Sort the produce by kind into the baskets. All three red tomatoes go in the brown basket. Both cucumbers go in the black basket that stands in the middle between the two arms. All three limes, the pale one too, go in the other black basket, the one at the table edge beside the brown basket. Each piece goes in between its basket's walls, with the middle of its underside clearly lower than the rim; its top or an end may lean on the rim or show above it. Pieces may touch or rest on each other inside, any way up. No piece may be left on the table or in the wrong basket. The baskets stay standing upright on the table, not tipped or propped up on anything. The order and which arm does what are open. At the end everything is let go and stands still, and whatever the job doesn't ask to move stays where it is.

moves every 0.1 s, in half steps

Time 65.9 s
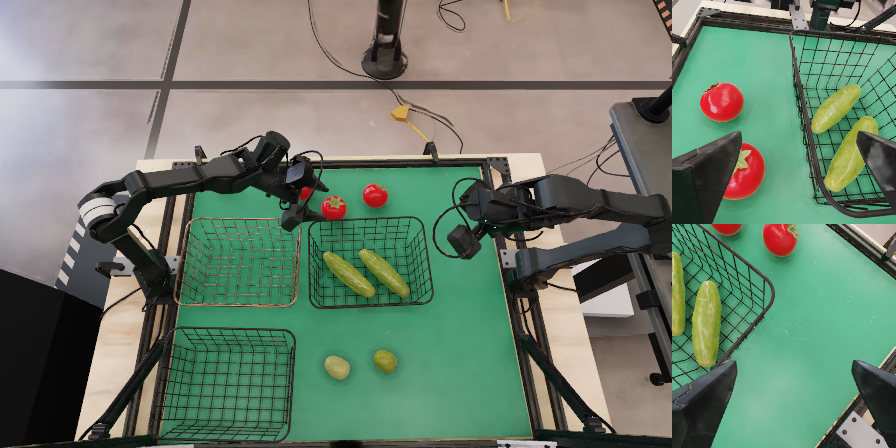C565 R569699347469589534572499569079 L494714366582556487494486401080

L550508547498506516500
L550510547496506517500
L549510549498504516500
L544510549500502515500
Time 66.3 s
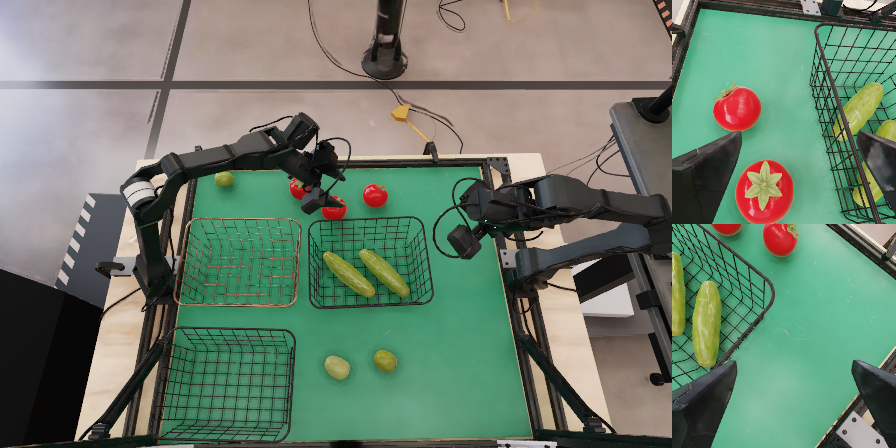C565 R569699347469589534572499569079 L504717376574565483492483402080

L527508530500502511500
L518510527503498512500
L517510530505494513500
L517508532507494512500
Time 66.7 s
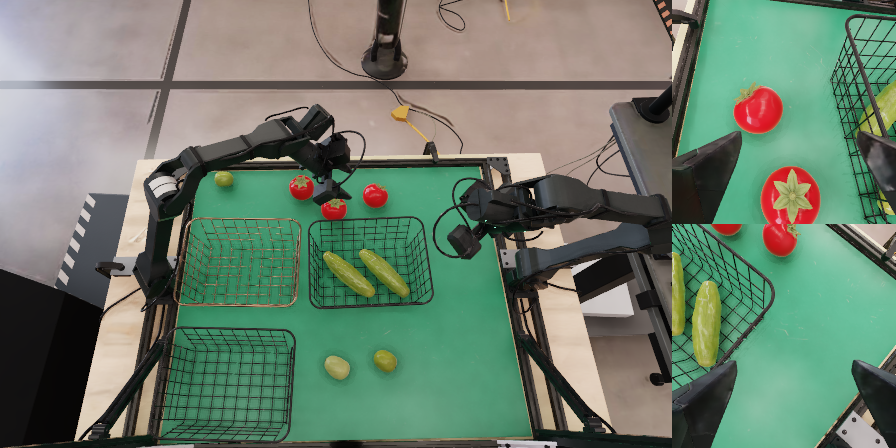C565 R569699347469589534572499569079 L508719382568572486496485401080

L512508523504496509500
L502506516505494507500
L494508516507492506500
L491508515507490506500
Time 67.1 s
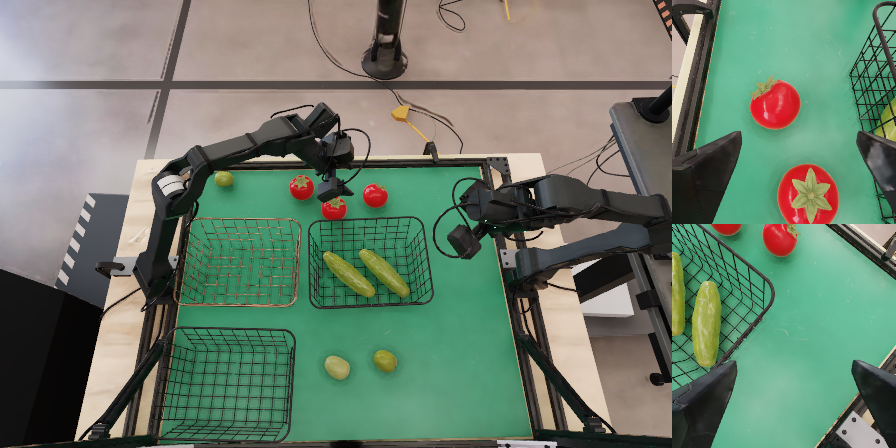C565 R569699347469589534572499569079 L508721386565576492500489401080

L494506511506492504500
L495504509504494505500
L494504507504496505500
L497500508505496502500
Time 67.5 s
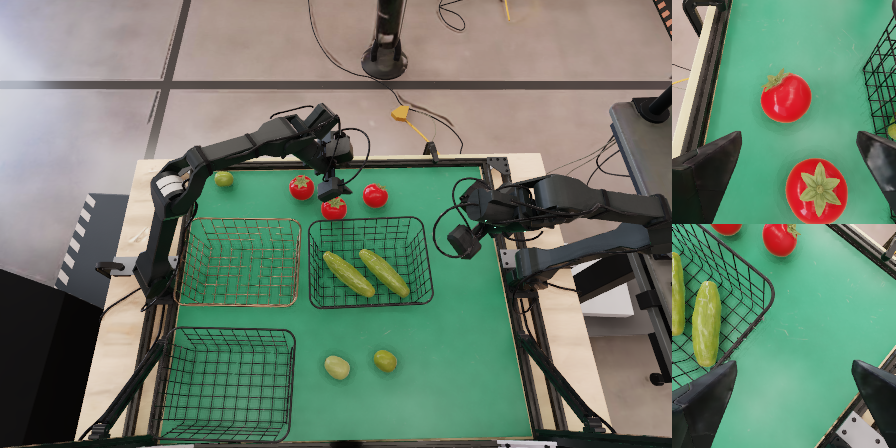C565 R569699347469589534572499569079 L507722388563578497504492400080

L495504509505494502500
L496502506503496501500
hold
hold
